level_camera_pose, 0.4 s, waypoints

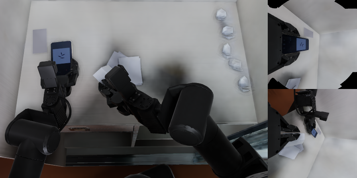R -67 738 274, -55 64 53, 69 0 72, 9. L -236 830 390, -11 47 88, 99 -1 12, 78. Camera 846, 3 94 33, 100 -3 0
R483684319445564553569500572009 L441708347489547588599499512078

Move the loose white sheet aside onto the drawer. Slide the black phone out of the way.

R483684319445564553569500572000 L441708347489547588599500513064
